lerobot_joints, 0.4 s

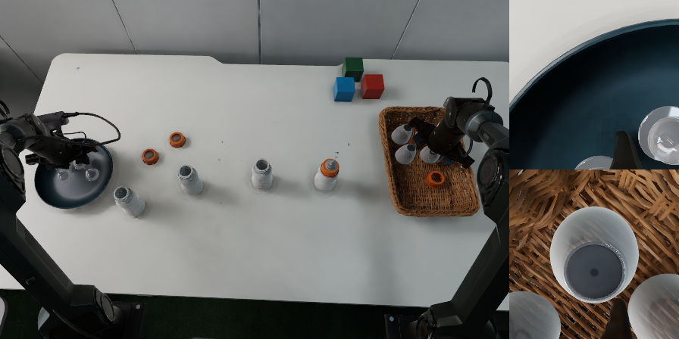R joints -9 126 -83 -10 42 41, 431 -413 34, 12 -13 -98, -72 -69 0, 52. L joints 28 124 -74 -7 33 18, 379 498 27, 18 4 -98, 24 -97 0, 45. Camera -4 1 858, 41 4 -91, 4 -100 -2
{"right_j1.pos": -9.4, "right_j2.pos": 125.7, "right_j3.pos": -83.4, "right_j4.pos": -9.9, "right_j5.pos": 42.4, "right_j6.pos": 41.4, "right_grip.pos": 53, "left_j1.pos": 28.0, "left_j2.pos": 123.7, "left_j3.pos": -74.0, "left_j4.pos": -6.6, "left_j5.pos": 33.5, "left_j6.pos": 17.8, "left_grip.pos": 46}

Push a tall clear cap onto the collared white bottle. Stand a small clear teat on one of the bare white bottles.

{"right_j1.pos": -9.4, "right_j2.pos": 125.7, "right_j3.pos": -83.4, "right_j4.pos": -10.0, "right_j5.pos": 42.4, "right_j6.pos": 41.6, "right_grip.pos": 53, "left_j1.pos": 27.7, "left_j2.pos": 123.7, "left_j3.pos": -74.1, "left_j4.pos": -7.2, "left_j5.pos": 32.7, "left_j6.pos": 18.0, "left_grip.pos": 45}
